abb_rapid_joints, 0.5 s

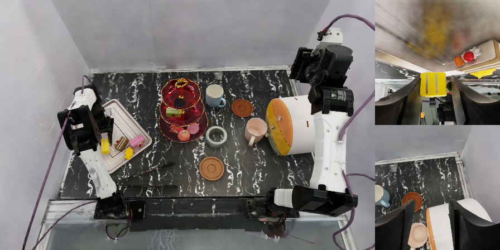R joints -8 76 97 -39 -2 0, 379 -361 408, 94 -13 -32, -14 -99 0, 48. L joints 17 127 98 -81 -1 4, 290 396 47, -33 -7 -94, 21 -98 0, 36. Camera -161 9 965, 50 2 -86, -1 -100 -3
T_ROB_R: MoveAbsJ [-8.4,76.2,96.7,-39.4,-1.5,0.0], vmax, fine, tool0;
T_ROB_R: g_MoveTo 48.3;
T_ROB_L: MoveAbsJ [17.1,127.1,97.7,-80.9,-1.1,4.2], vmax, fine, tool0;
T_ROB_L: g_MoveTo 35.8;

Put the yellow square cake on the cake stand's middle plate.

T_ROB_R: g_MoveTo 48.2;
T_ROB_L: MoveAbsJ [-8.4,97.1,94.7,-87.2,-2.8,8.6], vmax, fine, tool0;
T_ROB_L: g_MoveTo 0.0;
